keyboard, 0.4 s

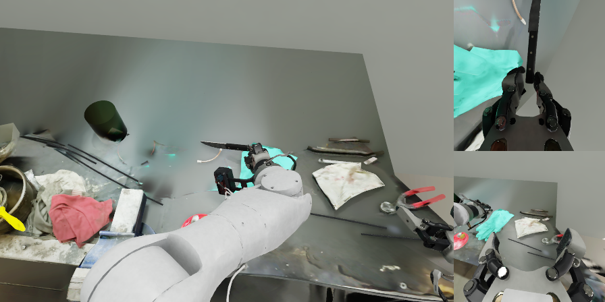R 384 498 181, -16 28 95, 99 5 15, 120. L 73 650 381, -16 59 79, -22 -80 55, 16. Camera 738, 0 86 51, 100 0 0

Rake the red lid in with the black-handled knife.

L> a4 w7 k1 q2 j1 x16
